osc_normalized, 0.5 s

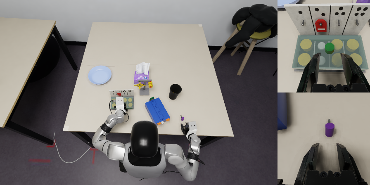R 225 -284 20, 82 15 -55, 17 -98 0, 32. L 347 155 76, 81 5 -58, 6 -100 -1, 36. Camera -117 40 1077, 48 0 -87, 2 -100 1

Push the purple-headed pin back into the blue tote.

[-0.001, -0.003, -0.004, -0.002, 0.000, -0.005, 0.21, 0.000, 0.000, 0.000, 0.000, 0.000, 0.000, 0.12]
